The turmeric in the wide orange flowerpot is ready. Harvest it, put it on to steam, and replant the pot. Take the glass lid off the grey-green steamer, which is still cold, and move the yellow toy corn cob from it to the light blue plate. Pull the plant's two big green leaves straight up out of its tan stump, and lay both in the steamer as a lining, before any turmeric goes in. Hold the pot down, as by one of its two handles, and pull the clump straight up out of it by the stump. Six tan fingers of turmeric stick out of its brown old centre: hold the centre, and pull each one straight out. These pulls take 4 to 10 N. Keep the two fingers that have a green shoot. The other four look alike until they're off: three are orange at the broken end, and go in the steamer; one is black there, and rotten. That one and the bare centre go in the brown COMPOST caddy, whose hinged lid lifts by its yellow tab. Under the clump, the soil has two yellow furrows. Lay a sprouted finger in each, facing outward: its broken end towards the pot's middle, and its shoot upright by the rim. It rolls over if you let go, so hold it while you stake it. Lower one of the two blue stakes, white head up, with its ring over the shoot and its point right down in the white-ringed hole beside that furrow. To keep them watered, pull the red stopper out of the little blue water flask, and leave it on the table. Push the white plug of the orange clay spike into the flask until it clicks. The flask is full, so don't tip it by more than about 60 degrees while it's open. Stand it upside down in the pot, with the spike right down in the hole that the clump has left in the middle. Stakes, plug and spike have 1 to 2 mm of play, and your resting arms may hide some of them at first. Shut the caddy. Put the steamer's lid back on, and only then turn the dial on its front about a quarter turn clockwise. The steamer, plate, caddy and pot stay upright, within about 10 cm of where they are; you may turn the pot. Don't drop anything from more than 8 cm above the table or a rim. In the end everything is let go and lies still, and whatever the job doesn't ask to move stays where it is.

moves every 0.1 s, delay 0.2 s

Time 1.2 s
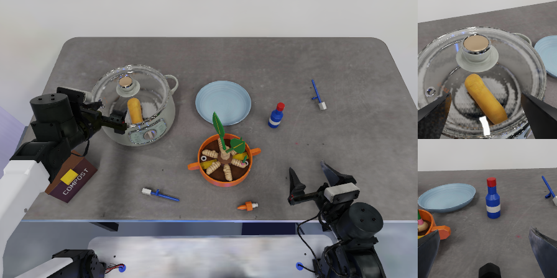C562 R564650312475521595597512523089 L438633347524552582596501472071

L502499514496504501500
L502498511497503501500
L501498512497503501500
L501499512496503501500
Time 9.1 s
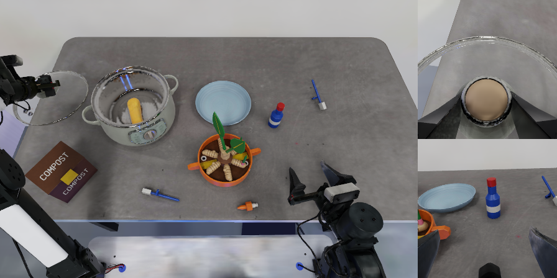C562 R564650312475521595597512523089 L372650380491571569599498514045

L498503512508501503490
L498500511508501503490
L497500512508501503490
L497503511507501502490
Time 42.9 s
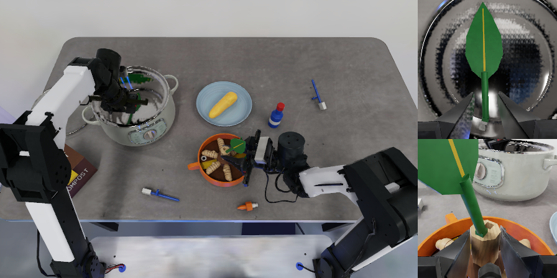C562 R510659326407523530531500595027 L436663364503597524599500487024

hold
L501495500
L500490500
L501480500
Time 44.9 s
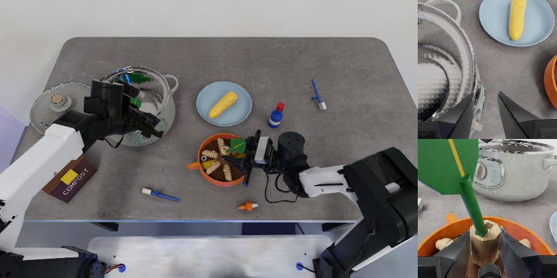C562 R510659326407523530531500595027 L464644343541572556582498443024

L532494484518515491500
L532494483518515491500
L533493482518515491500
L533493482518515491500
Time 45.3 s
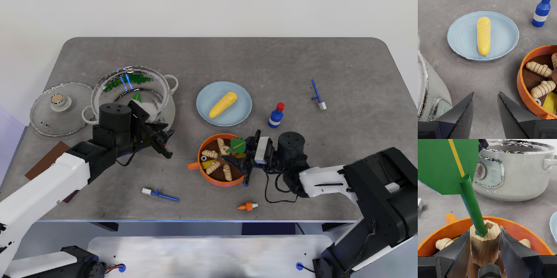C562 R510659326407523530531500595027 L474645337555559559572502431024

L532492481518515491500
L532492481519515491500
L531494480518515492500
L531494479518515492500
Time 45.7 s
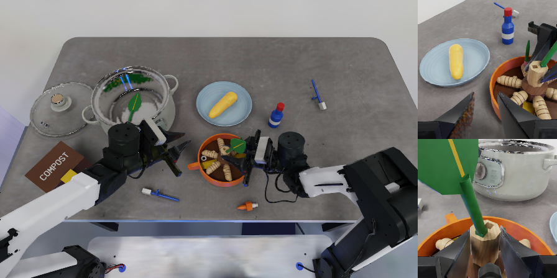C562 R510659326407523530531500595027 L487646329572539557558512419024

L531493479518515491500
L531493483516513491500
L531493486515512492500
L529493493511508494500
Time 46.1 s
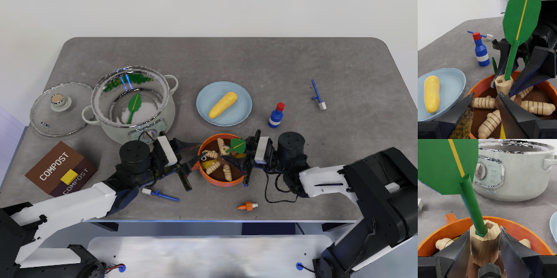C562 R510659326407523530531500595027 L499647322584523549544524413024

L526494498508505496500
L520494502505503497500
L515497503503501498500
L512497504
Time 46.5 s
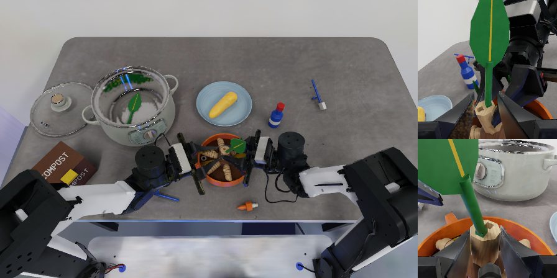C562 R510659326407523530531500595027 L510647320590513542536532412024

L510498503
L508498503
L508498502
L508498502
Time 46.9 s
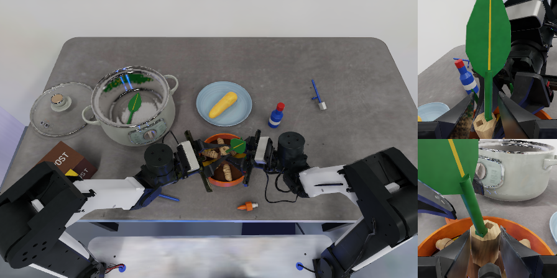C562 R510659326407523530531500595027 L514647322590512542536533413024

L508498502
L506499502
L503499501
hold
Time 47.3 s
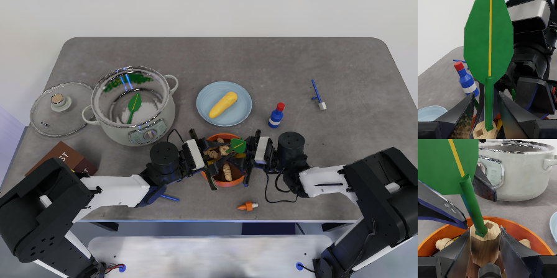C562 R510659326407523530531500595027 L517647323590511542536533413024

L501498499
L501498499
L501498499
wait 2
L500499500500500500475
L500499500500500500475
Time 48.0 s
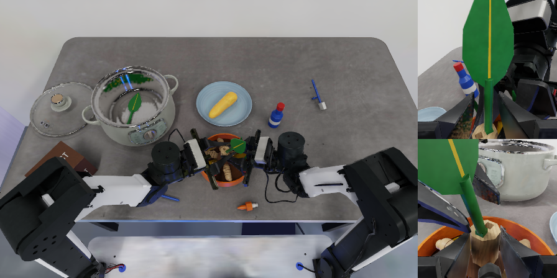C562 R510659326407523530531500595027 L517647323590511542536533413024

L500500500500500500488
L500500500500500500493
L500500500500500500493
L500500500500500500493
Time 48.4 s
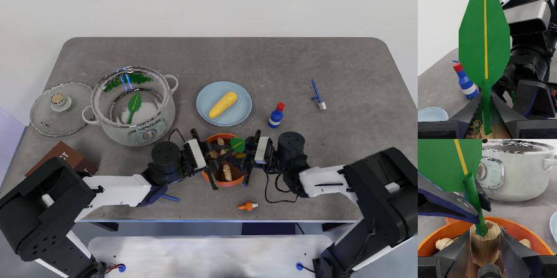C562 R510659326407523530531501595027 L518647323590511542536533413008

L500498500
L500495500
L500490500
L500484501
R501501502 L500476502
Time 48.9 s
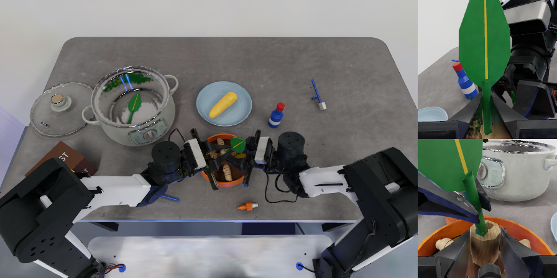C562 R509659326407523529530501595027 L517647323590513541536532412008

R502501504 L500469502504500497493
R503501505 L501464503505500496493
R504502507501503498490 L502459505507500494493
R504502507501504498490 L502459505508500493493
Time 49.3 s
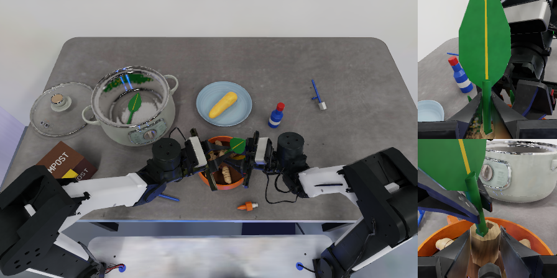C562 R509659324406522526527503596027 L517647322589520540534529410008

R504504506500504498490 L503459504509500492493
R504505506499504498490 L503461504510501491493
R501500503 L502479502506500495493
R501500503 L500502499
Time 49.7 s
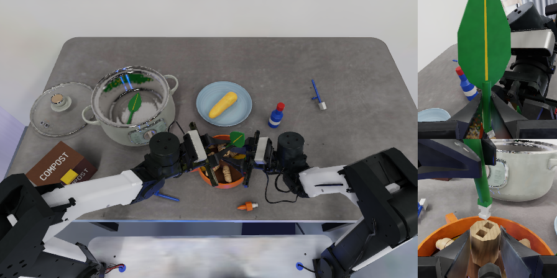C562 R509659325407523528529502596027 L517637323590514542536532412008

R501499503 L500503499
R501500503 L500503499
R501500503 L500503499
R501500503 L500503499
R501500502 L500502499
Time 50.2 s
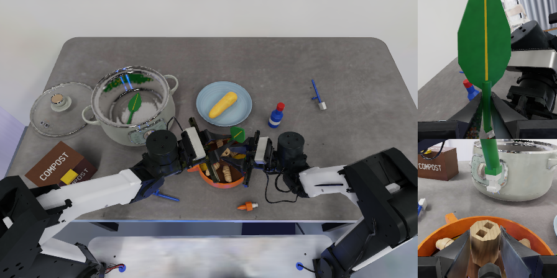C562 R509659325407523528529501596027 L517634323590511542537533413008

hold
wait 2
L497496503498499500493
L493491506497498501493
L485482514494494502493
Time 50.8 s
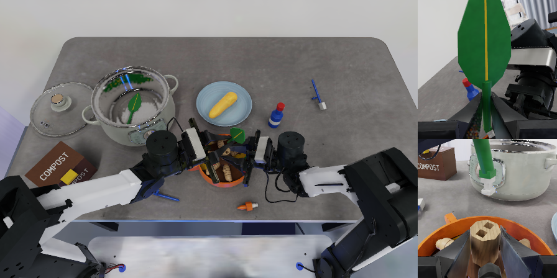C562 R509659326407523529530501595027 L517634323590511542537533413008

L479476518491492503493
L474480521488489505493
L471486522486488506493
L479495515489491505493
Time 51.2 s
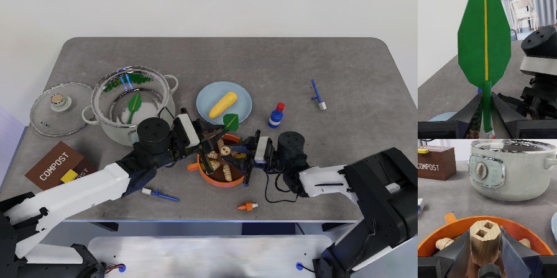C562 R509659326407523529530501595027 L512627328586517548542528414008

L479502514488491505493
L476506517486489505493
L471506521485486506493
L470508520485486506493
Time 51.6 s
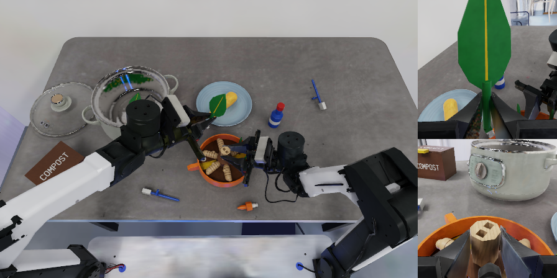C562 R509659326407523529530501595027 L503626335578531555551519416008

L470509519484486506493
L470511519484485506493
L471511519484485507493
L471510519484486507493
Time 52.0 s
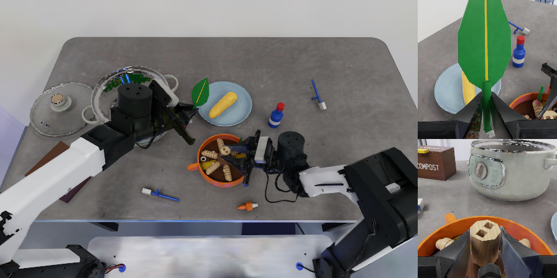C562 R509659326407523529530501595027 L493628341566545560563509423008

L470510519485486506493
L470510518485486506493
L470510518485485506493
L470510518484485506493
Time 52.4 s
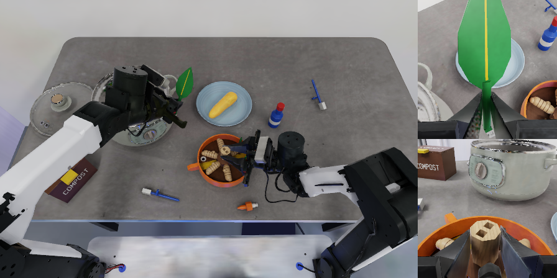C562 R509659326407523529530501595027 L481632350548564560577501437008

L469510517484485507493
L469511517484486507493
L469511516485486506493
L469512515485485506493
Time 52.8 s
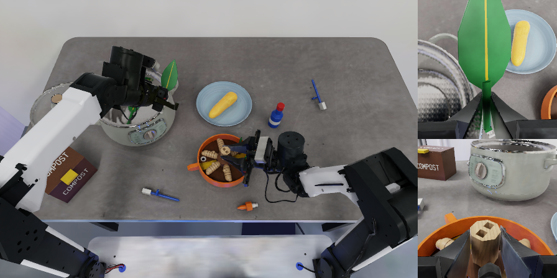C562 R509659326407523529530501595027 L471635356534577554587497450008

L469513511485486506493
L469515507485486507493
L468518502485487506493
L468520499486487506493
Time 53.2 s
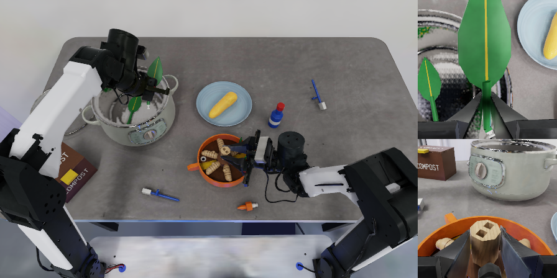C562 R509659326407523529530501595027 L458640363517589542595497469008

L471522497488489505493
L476524497491491504493
L485526498494494503493
L491525499497496502493
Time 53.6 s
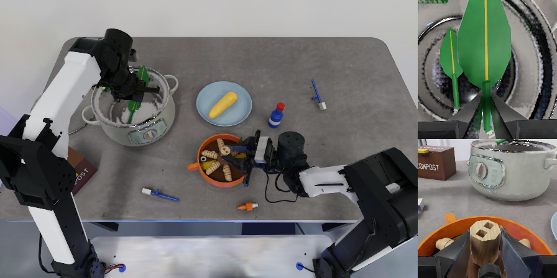C562 R509659326407523529530501595027 L449646363506595529598499482008

L495521501499497501493
L497516503
L498512504
L498510503
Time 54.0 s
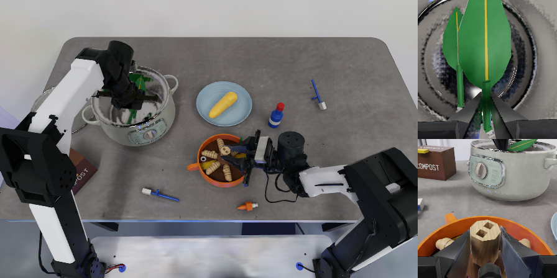C562 R509659326407523529530501595027 L445657361502597523599501487008

L498509502
L498509502
L498508502
L498508503
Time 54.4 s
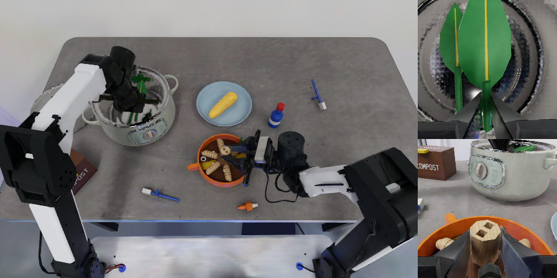C562 R509659326407523529530501595027 L445660362502597523599501487008

L498507502
L498505502
L498502502
L498501502
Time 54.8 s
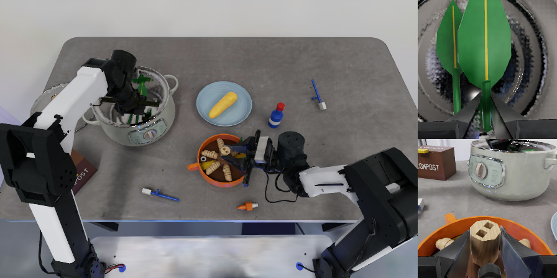C562 R510659326407523529530501595027 L445663362502597523599501488008

L498501501
L498501501
L498501502
L498501501
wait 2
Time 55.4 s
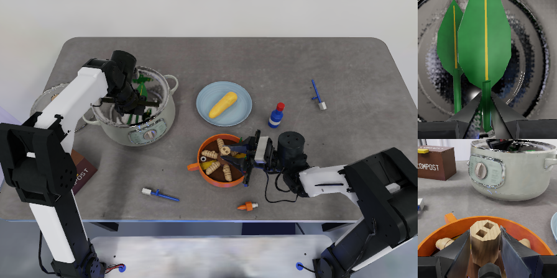C562 R510659326407523529530501595027 L444663362502597524599501488008

hold
hold
R500500500500500500516 L500500500500500500519
R500500500500500500516 L500499500500500500519
R499500499500499501513 L500499500500500500514
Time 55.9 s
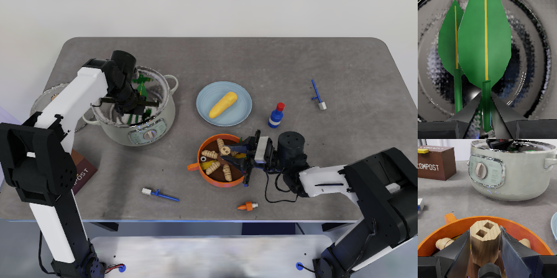C562 R510659326407523529530501595027 L444663362502597524599501488008

R495494495502496502500
R495493495502496502500
R496494496502497502500
R497496497501498502500
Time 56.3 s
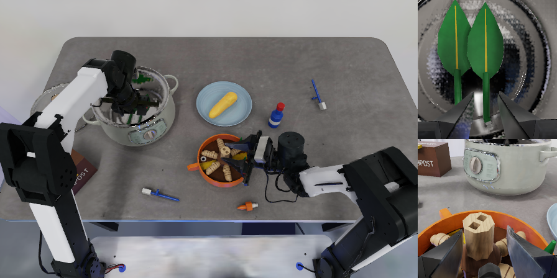C562 R510661327408525531533502594042 L444663362502597524599501488025

R502497497 L500495500
R506498496 L500491500
R513492496 L500481499
R518486495498500499500 L499474498
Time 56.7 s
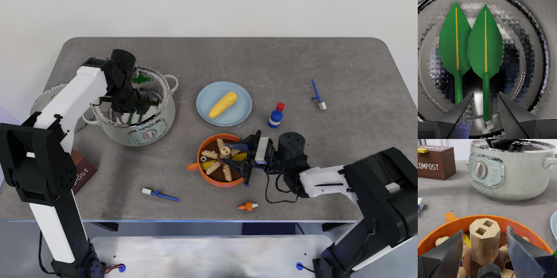C562 R510659326407523529531501595042 L444662362502597524599501488025

R517484494496501497500 L494468493501498501500
R515486493493502496500 L490467488502497501500
R509493496493502496500 L492477490502497501500
R505497499490503494500 L489482486504495502500
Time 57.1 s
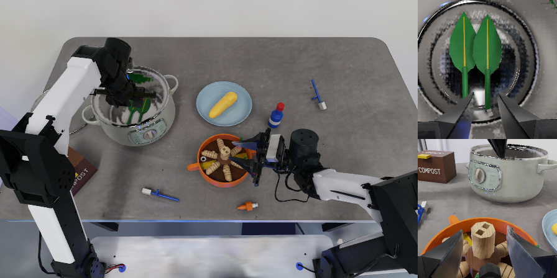C562 R516653324408525530532503595042 L443652362501597525599502490025

R502498500487505492500 L485484478506492504500
R500500500485507490500 L482484473511488505500
R499505500482508489500 L484488473513487505500
R499507501481508488500 L486493473513487505500
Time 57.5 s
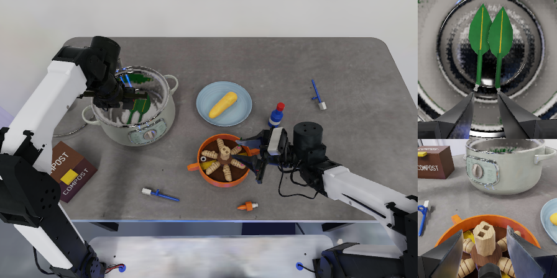C562 R517650324411535530536511593042 L438644354495595531600506498025

R499506500482508488500 L487493473514486505500
R500506500483508487500 L487493472514486505500
R500506500484508487500 L487493472514486505500
R500505500485507485500 L486493471514485505500
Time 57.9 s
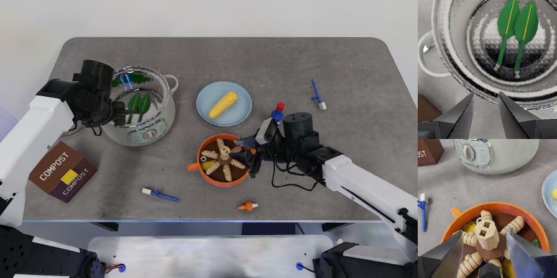C562 R516651324420553528546523586042 L432642341482588543598512515025

R500504499485507484500 L486493471514485505500
R500504499486507483500 L485493470514485506500
R501505499486506483500 L485493470514485506500
R501505499487506482500 L484495471514485506500
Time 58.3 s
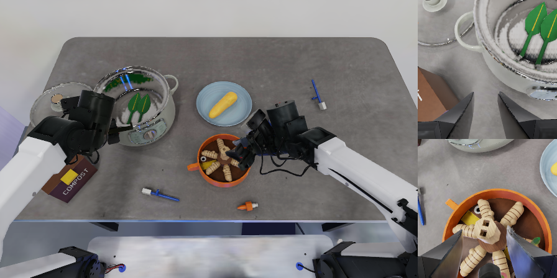C562 R514652325434572523557528577042 L428640329468579552593515534025

R502504498488506482500 L484498471514485506500
R502504498489505481500 L483505474514485506500
R502503499490505481500 L483510476514484506500
R502503498491504480500 L484514480515484506500
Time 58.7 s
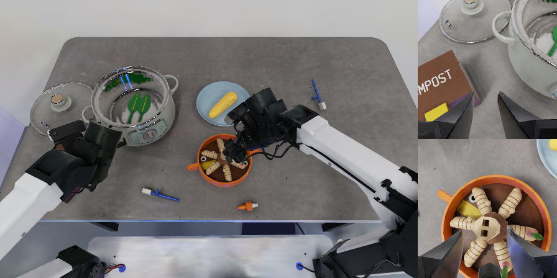C562 R513652325452587514567525570042 L423639318452566558584515552025

R503503498492503479500 L484516482516483506500
R503503498492502480500 L485516483515484505500
R504503498493502482500 L487513486514487504500
R505502497495502485500 L489511488512490504500
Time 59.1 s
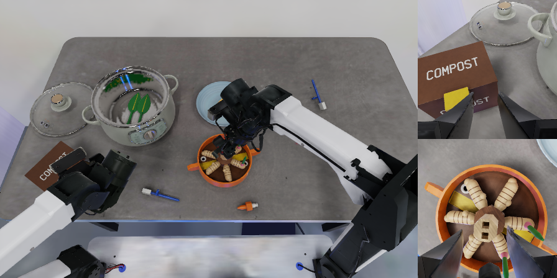C562 R512653325472596508573516566042 L418645310438554557573513567025

R505501498497501491500 L493504493508494503500
R504500499497501492500 L494503494506494502500
R503500500497501492500 L494504494506495503500
R503501498498501492500 L493505493505495503500
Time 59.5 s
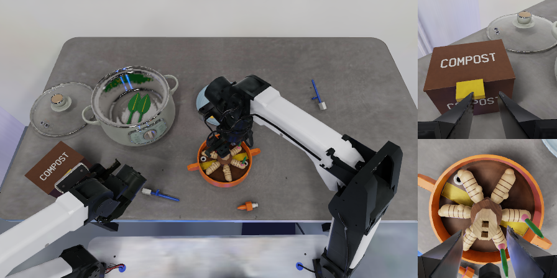C562 R512653325489599501576507565042 L415650306428543554562505578025

R503501498498501493500 L494503493505496503500
R503500499498501494500 L495502494504496503500
R503500499498501494500 L495503494504497503500
R503500499498501493500 L495503494504497503500
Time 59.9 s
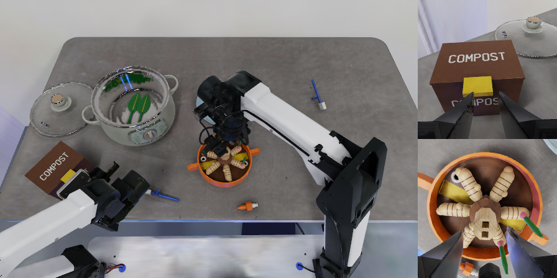C562 R512653325496600499576503565042 L413653304424539552557502582025

R503500499498501494500 L496502495503498503500
R504501499499501496500 L497500497
R504500499 L498498498
R503500499 L498497499
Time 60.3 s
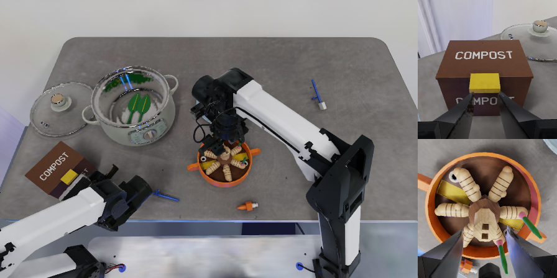C562 R511653326501600498576501565042 L412654303422536551554500584025

R503501499 L498498499
R502500499 L498498499
L499499499
hold
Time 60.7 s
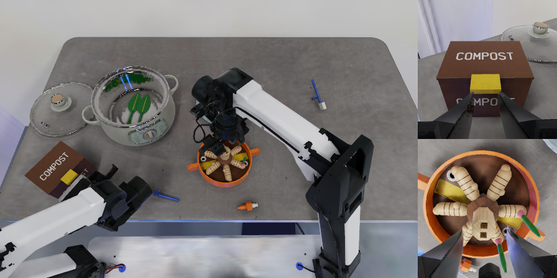C562 R512653326502600498577500564042 L412654303421535551554499584025

hold
hold
hold
L500500500500500499526
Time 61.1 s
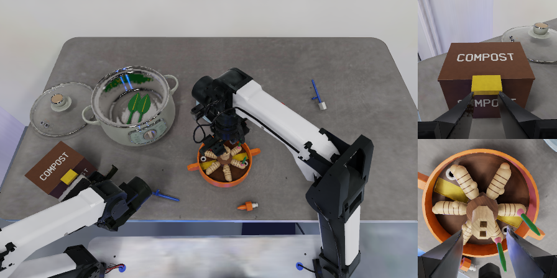C562 R512653326503600498577499564042 L412654302421534551554501584025

L500500500500500500526
L500500500500500500515
hold
hold
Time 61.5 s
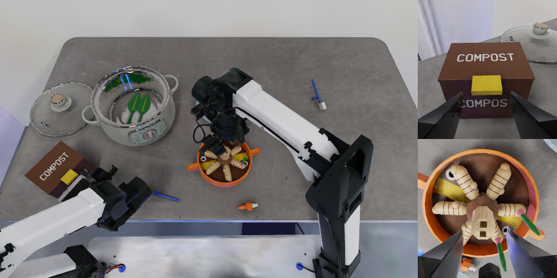C562 R512653326503600498577499564042 L412654302421534551554501584049

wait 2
L498501501
L496502502
L493504506
L491505508
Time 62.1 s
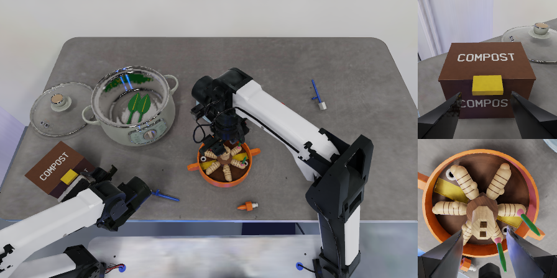C562 R512653326503600498577499564042 L411654302421534551554500584050

L494504508
L496502508500501500500
L495502506
L495503506
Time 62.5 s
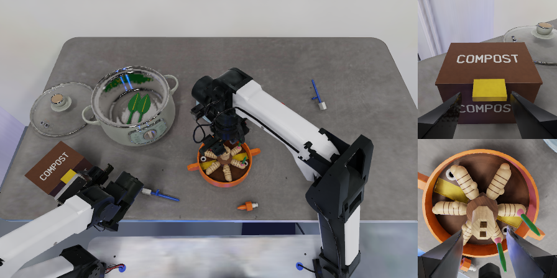C562 R512653326503600498577499564042 L408656304421534551554500584050

L496504506
L496505507
L497504507
L500502505
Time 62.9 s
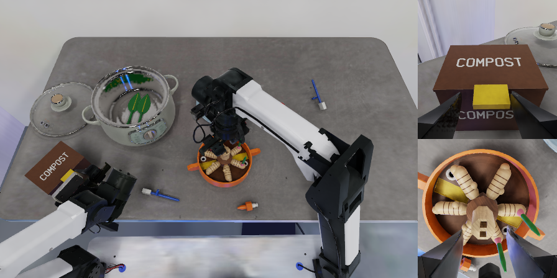C562 R512653326503600498577499564042 L406657305420534550554501584050

L501501503
L501502502
L501502502
L502501502
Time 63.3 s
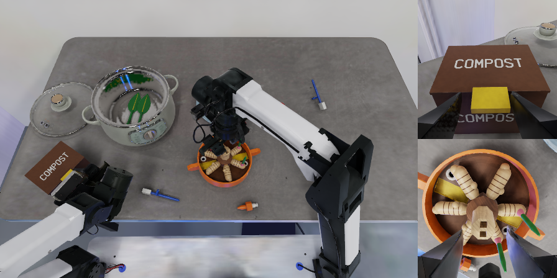C562 R512653326503600498577499564042 L404657306420534550554501584050

L502501502
L501501502
hold
hold
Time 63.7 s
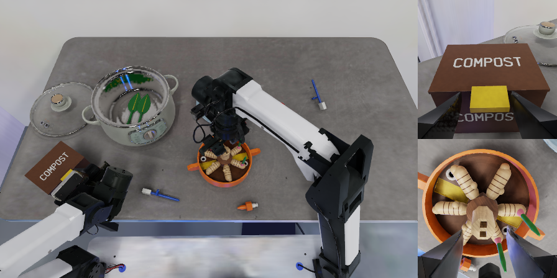C562 R512653326503600498577499564042 L405658306421534551554501584050

hold
hold
L500500500500500499495
L500500500500500499495
L500500500500500500495
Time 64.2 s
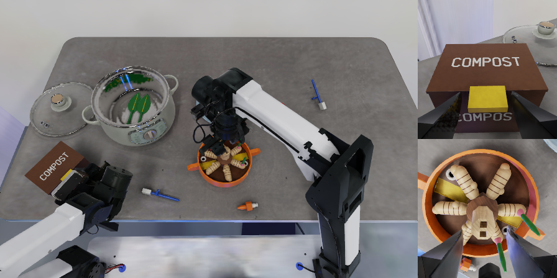C562 R512653326503600498577499564042 L405658307421535551554500584050

L500499500500500500495
L500499500500500500495
L500499500500500500495
L500500500500500500495
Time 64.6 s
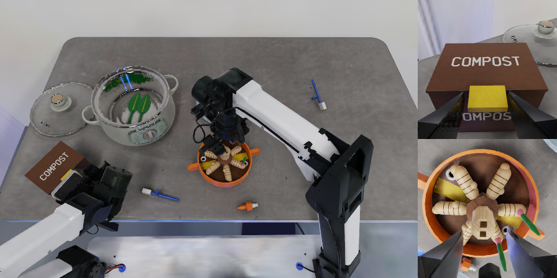C562 R512653326503600498577499564042 L405658307421535551554500584043

L500500500500500500495
L500500500500500500495
L500500500500500500495
L500500499500500500495
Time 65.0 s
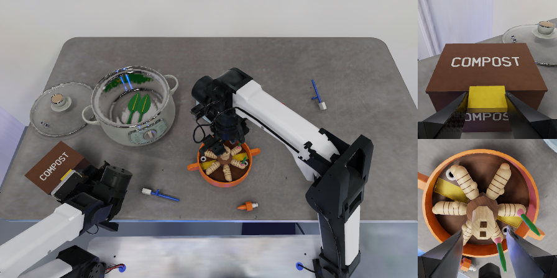C562 R512653326503600498577499564042 L405658307422535551554500584037

L500500499500500500495
L500500500500500500495
L500496500499500499509
L500493500498500497500
